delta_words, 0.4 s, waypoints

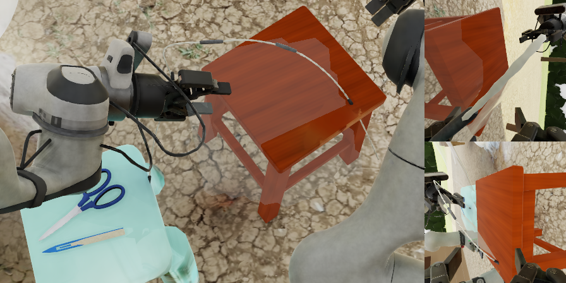R 304 1030 673, -73 44 -53, 37 90 25, 72. L 11 1024 496, 90 41 16, 41 -91 7, 73. Camera 1432, 0 93 38, 100 0 0

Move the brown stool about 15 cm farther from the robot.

R left 1 up 2 away 2 tipleft 1 close 1 L left 2 down 1 near 1 tipleft 1 close 1
